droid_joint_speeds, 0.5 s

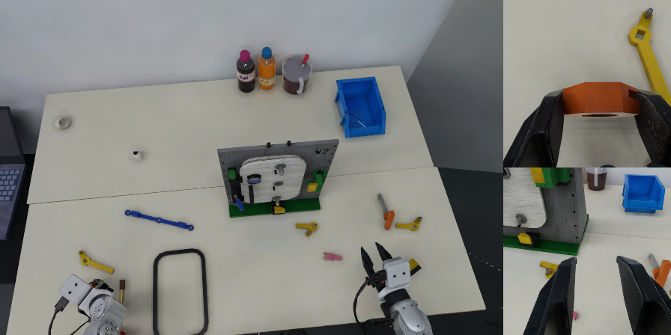R joints 24 -45 -35 -44 60 35 4, 266 -243 168, 95 19 -26, 19 -98 0, 30. L joints -12 39 38 2 -65 63 51, 251 438 41, 42 57 -71, 80 -59 0, 47. Camera 79 22 1017, 44 -2 -90, -8 -100 -2

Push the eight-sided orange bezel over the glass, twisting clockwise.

[-0.08, 0.33, 0.67, 0.02, -0.77, -0.54, 0.13, 0.63, 0.13, -0.05, 0.08, -0.40, -0.33, 0.25, 0.03, 0.59]
